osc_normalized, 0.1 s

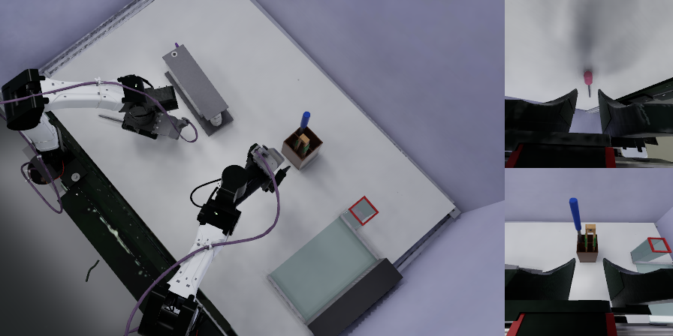R 445 -167 204, 97 2 -24, 2 -100 0, 55. L 239 218 50, -4 8 -100, -85 -53 -1, 41. Camera 199 -348 1356, 15 18 -97, 75 -66 0

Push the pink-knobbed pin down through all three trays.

[0.000, 0.000, 0.000, 0.000, 0.000, 0.000, -0.29, 0.001, 0.002, -0.010, 0.000, 0.000, 0.000, 0.02]
